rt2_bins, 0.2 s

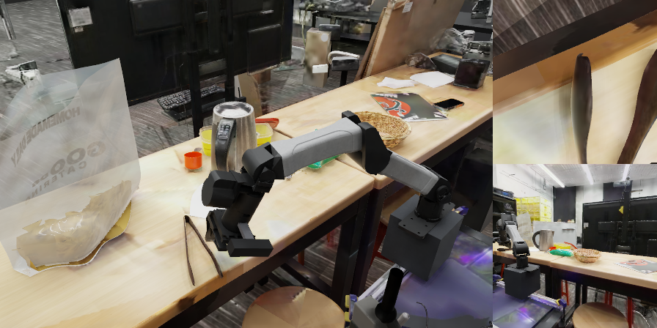R 288 512 44, 28 27 -92, 32 88 35, 30. Camera -287 938 679, 63 -58 -52, -68 -73 0

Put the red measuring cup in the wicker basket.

0 123 98 145 137 150 74 153
